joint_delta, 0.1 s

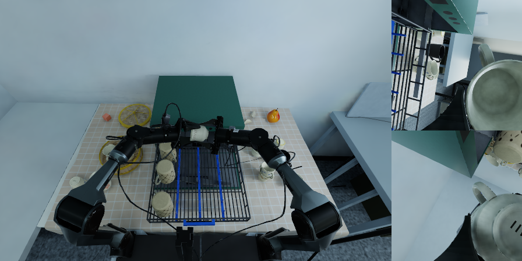R joints 23 85 -77 66 46 73, 330 -9 341, 36 86 -36, -86 16 -48, 65. L joints -19 84 -74 -73 51 -10, 330 18 345, 33 -89 -30, 16 -26 95, 69. Camera -97 12 897, 62 0 -78, 2 -100 2

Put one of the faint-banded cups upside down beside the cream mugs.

R502500502500503500486 L500498501503497490522
